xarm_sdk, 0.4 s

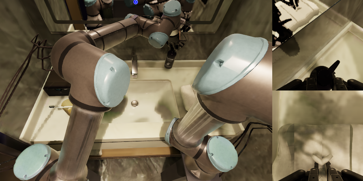R 366 -456 80, 0 -7 -100, -3 100 -7, 16. L 609 -279 223, 31 -30 -90, -71 -71 0, 28. Camera -111 -1 763, 60 -5 -80, -4 -100 3
right.set_servo_cartesian([366.0, -456.0, 79.6, -176.0, 0.1, -178.3])
right.set_gripper_position(159)
left.set_servo_cartesian([608.8, -278.8, 222.8, -179.8, -25.5, -45.3])
left.set_gripper_position(275)

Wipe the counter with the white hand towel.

right.set_servo_cartesian([365.9, -455.9, 79.5, -176.1, 0.1, -178.3])
right.set_gripper_position(3)
left.set_servo_cartesian([603.9, -318.2, 176.6, -179.7, -25.6, -45.3])
left.set_gripper_position(4)
